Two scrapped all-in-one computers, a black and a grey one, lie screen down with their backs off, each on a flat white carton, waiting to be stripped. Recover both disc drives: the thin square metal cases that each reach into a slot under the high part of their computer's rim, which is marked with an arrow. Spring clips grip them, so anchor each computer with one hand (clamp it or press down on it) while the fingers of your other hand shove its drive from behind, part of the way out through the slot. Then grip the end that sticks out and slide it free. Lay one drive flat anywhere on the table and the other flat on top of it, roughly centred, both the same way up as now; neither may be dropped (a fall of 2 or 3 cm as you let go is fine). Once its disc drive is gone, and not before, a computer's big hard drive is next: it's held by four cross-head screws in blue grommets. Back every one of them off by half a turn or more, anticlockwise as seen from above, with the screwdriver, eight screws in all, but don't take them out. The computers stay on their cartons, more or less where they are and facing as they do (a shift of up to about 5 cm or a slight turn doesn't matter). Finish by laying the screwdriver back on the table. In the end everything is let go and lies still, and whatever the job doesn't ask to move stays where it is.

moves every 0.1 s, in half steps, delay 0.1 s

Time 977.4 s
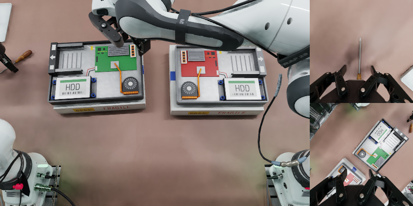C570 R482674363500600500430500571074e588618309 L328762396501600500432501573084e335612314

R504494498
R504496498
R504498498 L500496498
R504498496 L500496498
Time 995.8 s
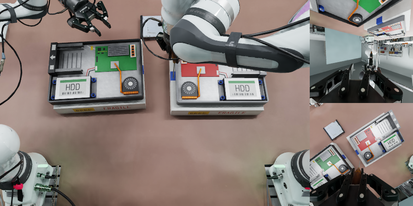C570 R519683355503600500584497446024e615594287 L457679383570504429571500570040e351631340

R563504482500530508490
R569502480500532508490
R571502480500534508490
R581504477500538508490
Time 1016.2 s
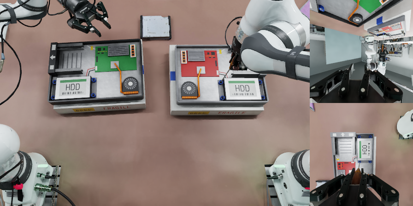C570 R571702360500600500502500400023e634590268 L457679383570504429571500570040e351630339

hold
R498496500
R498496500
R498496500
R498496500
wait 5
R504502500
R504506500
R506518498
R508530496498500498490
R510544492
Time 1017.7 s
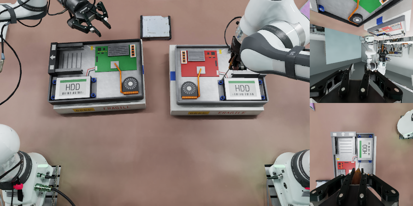C570 R571702360500600499502499400023e634590268 L457679383570504429571500570040e351630339

R510554490496500496490
R510550492
R514560486494500496490
R513570484494500496490
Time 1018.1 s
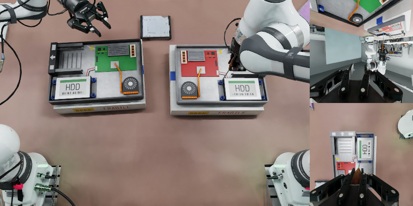C570 R571703360500600500502500400024e633590269 L457679383570504429571500570040e351630339

R515578482492500494490
R515584480492500494490
R517584479492500494490
R514584486492484494490
R512582490492468494490
R512582490490424496490
R512580490490392496490
R514578490490408496490
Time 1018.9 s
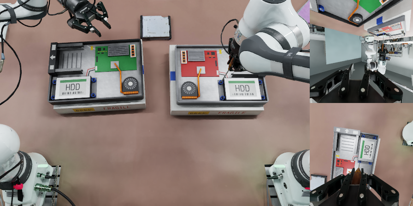C570 R570704361500600500532500405024e633590270 L457679383570504429571500570040e351630339

R516576488490394496490
R514576488492384496490
R514574488492404496490
R514574488492392496490
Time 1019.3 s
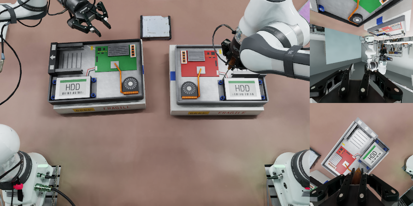C570 R570704361499600499577500436023e634590271 L457679383570504429571500570040e351630339

R514574488492382496490
R514574488492402494490
R514574488492392494490
R514574486494382494490
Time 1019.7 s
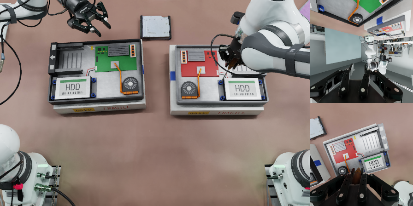C570 R571704361499600499599501484023e635590271 L457679383570504429571500570040e351630339

R514574486492404494490
R514574488492392494490
R514574486492382494490
R514574486492402494490
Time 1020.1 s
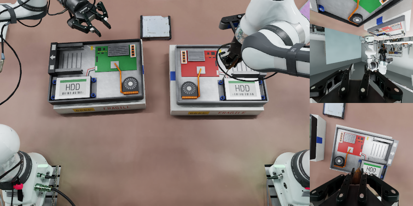C570 R571704361499600499591502540023e636589272 L457679383570504429571500570040e351630339

R514574486492392494490
R514572486492382494490
R514572486492404494490
R514574486492394494490
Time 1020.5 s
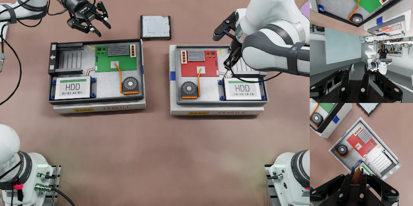C570 R571704362498600499556502583023e637589273 L457679383570504429571500570040e351630339

R515574484492382492490
R515574484492404492490
R517574483492392492490
R521574483492376490490
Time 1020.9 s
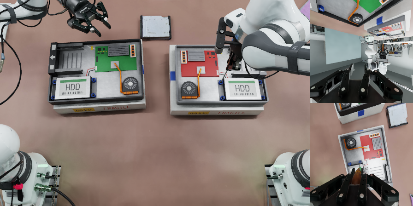C570 R570704362497600499507501600023e637590274 L457679383570504429571500570040e351630339

R524572485492360490490
R526572487492392490490
R526572489492388490490
R524572489494374490490
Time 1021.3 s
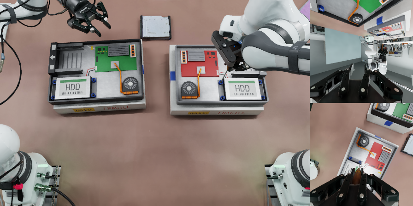C570 R569704361497600499447499585023e638590275 L457679383570504429571500570040e351630339

R524572491494360492490
R524572491494394490490
R524572493494438490490
R522570493496472488490
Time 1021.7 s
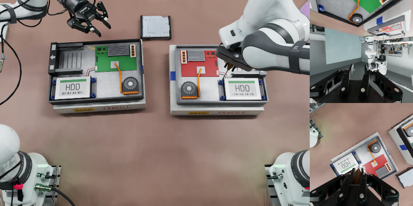C570 R569704361497600498409498542023e638590275 L457679383570504429571500570040e351630339

R522570493496486488490
R522568493496492488490
R500500500500500500490
hold
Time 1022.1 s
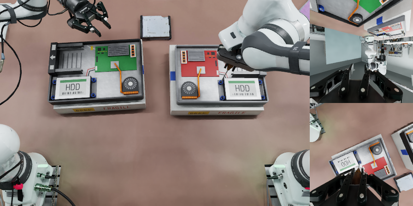C570 R569704361498600498408498538023e639590275 L457679383570504429571500570040e351630339

hold
hold
hold
hold
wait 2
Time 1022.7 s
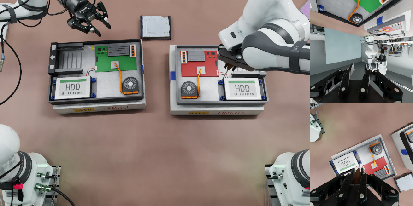C570 R569704361497600498408498538023e639590275 L457679383570504429571500570040e351630339

hold
R500456500502500496490
R500412500506500492490
R500404500506500494490
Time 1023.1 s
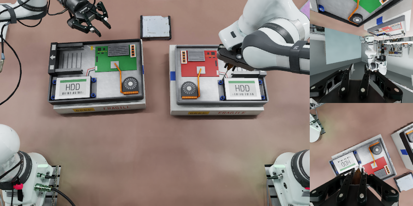C570 R569702361498600498408499539023e639590275 L457679383570504429571500570040e351630339

R504412496504500496490
R512444492504546496490
R518472491502594496490
R518488493502630496490
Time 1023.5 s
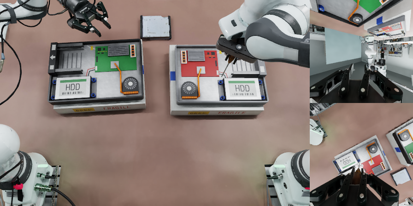C570 R567691362498600499417499555023e641590273 L457679383570504429571500570040e351630339

R518494495500646496490
R520494495500654498490
R518496493500652498490
R514496492500612500490
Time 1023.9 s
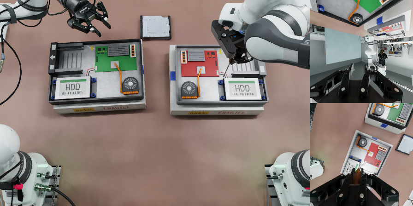C570 R568691362501600501479499598023e640590272 L457679383570504429571500570040e351630339

R512498492498614502490
R510498492498626504490
R512498492500644502490
R512498492500648502490
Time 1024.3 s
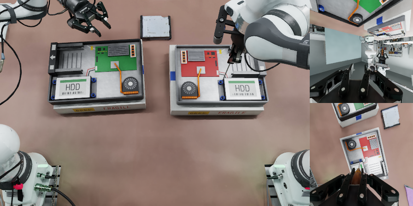C570 R568691362501600500542499591023e639590271 L457679383570504429571500570040e351630339

R510500492500610502490
R510500492502612502490
R512500494502624502490
R512500494502644502490
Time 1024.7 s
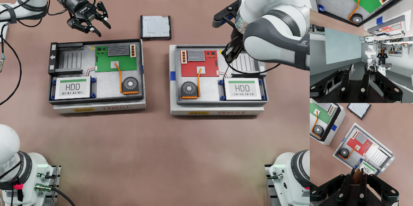C570 R568691361502600500588499548023e637590269 L457679383570504429571500570040e351630339

R512500494502648504490e483502461
R512500494502612504490e487502462
R514498496504614502490
R514498496504626502490
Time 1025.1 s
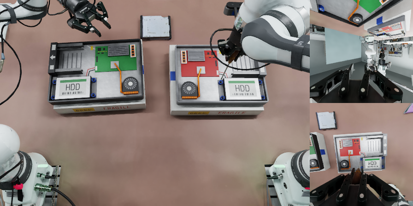C570 R568691361501600499599498484023e635590268 L457679383570504429571500570040e351630339

R514496494504646502490
R514496494504648502490
R514496494504612502490
R516496494504614502490
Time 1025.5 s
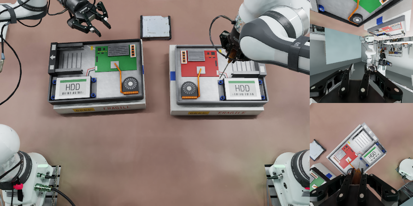C570 R567691361501600499564499424023e633590266 L457679383570504429571500570040e351630339

R516498494504626502490
R548498493504608500490
R578498492502580500490
R600498491502556500490
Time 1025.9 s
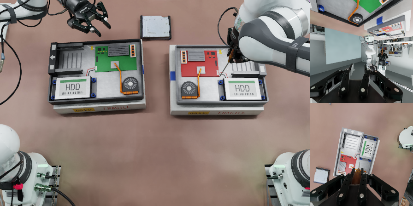C570 R569691362501600500516500401023e632590264 L457679383570504429571500570040e351630339

R614496486502546500490
R620496482502542500490
R615496480502540500490
R615496478502540502490
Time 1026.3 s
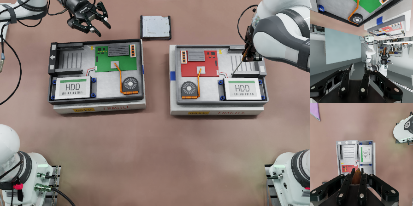C570 R584691363501600500495500400023e633591258 L457679383570504429571500570040e351630339

R613498478502540502490
R609498479500538502490
R607498479500536500490
R599498479500534500490
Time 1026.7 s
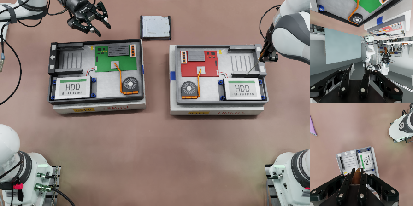C570 R598691363500600500476500403023e634592252 L457679383570504429571500570040e351630339

R589498481502530500490
R579498482502526500490
R561498482502518498490
R543508481502512498490
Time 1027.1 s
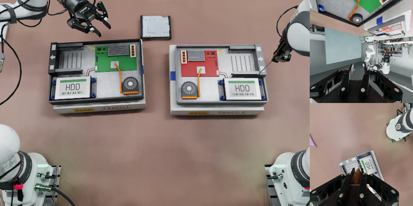C570 R608691363499600500464500407023e634593249 L457679383570504429571500570040e351630339

R529518481502508498490
R521522483
R520524487
R518522491
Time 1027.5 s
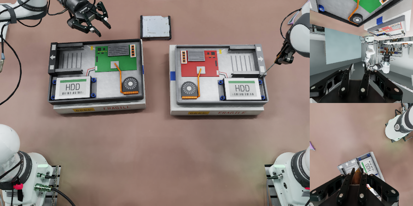C570 R610694361500600499462499407023e634593248 L457679383570504429571500570040e351630339

R516522494
R516522494
R514520496
R514514496
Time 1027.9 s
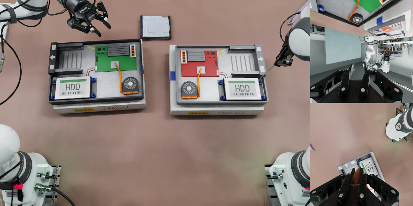C570 R610696361500600499462499408023e634593248 L457679383570504429571500570040e351630339

R512510496
R512506498
R510506498
R510506498
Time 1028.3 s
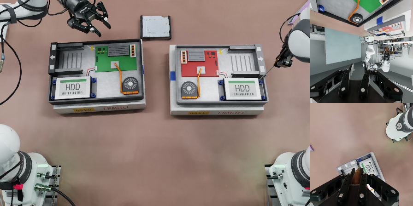C570 R611697361500600499462499408023e634593248 L457679383570504429571500570040e351630339

R510504496
R508502496
R506498496
R502496496
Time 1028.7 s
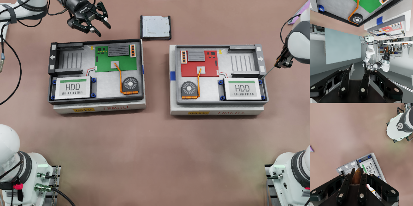C570 R612698361500600500461500408023e633593248 L457679383570504429571500570040e351630339

R500496496
R498496498
hold
hold
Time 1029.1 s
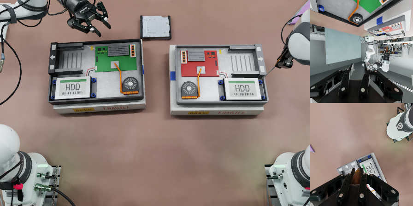C570 R612697360500600501460501408023e633594247 L457679383570504429571500570040e351630339

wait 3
R502508500
R502514500
R502512500
R502514502
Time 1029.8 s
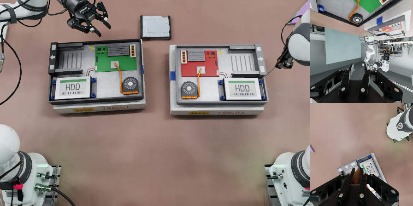C570 R612698360500600501460501408023e633594246 L457679383570504429571500570040e351630339

R500514504
R500514504
R500514504
R500516504
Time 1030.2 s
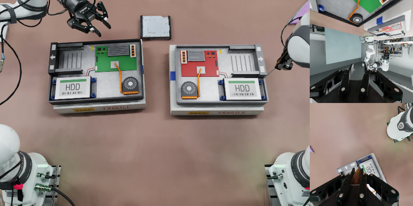C570 R613699360500600501460501408023e633594246 L457679383570504429571500570040e351630339

R498516504
R498514504
R498512506
R496508506
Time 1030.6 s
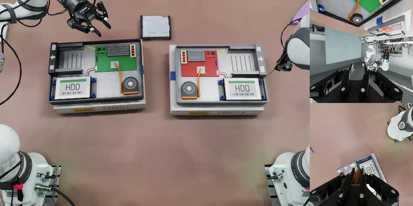C570 R613701359500600501460501408023e633594246 L457679383570504429571500570040e351630339

R496506506
R496506506
R496506506
R496506506
R496506506
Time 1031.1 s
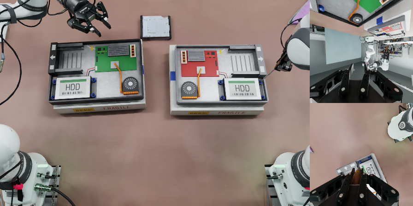C570 R613701359500600502461502408023e633594246 L457679383570504429571500570040e351630339

R498506506
R498506506
R498502504
R498498504
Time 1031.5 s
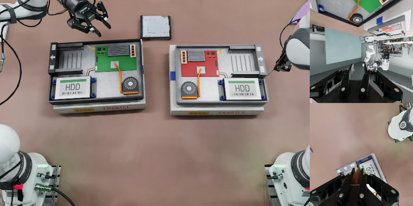C570 R613702360500600501461501408023e633593247 L457679383570504429571500570040e351630339

R498496504
R500494502
R500496500
hold
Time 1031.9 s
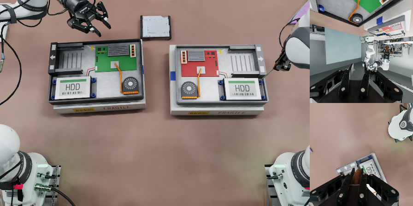C570 R612702360500600501461501408023e633593248 L457679383570504429571500570040e351630339

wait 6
R504502494
R506506492
R506518490498500498490
R508528488
